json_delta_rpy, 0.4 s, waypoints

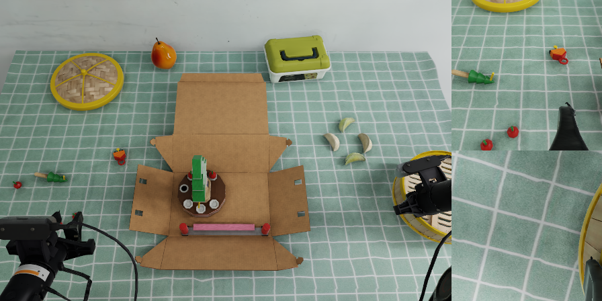R 268 -432 82, 20 4 -98, 28 -96 2, 8. L 200 298 204, 85 0 -52, 0 -100 0, 35. Camera 0 -3 851, 47 0 -88, 0 -100 0

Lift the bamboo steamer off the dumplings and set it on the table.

{"right": {"position": {"x": 0.1, "y": 0.3, "z": -21.0}, "rotation": {"roll": 1.0, "pitch": 0.5, "yaw": -1.1}, "grip": 0.00}, "left": {"rotation": {"roll": 0.0, "pitch": 0.1, "yaw": 0.0}, "grip": 0.36}}
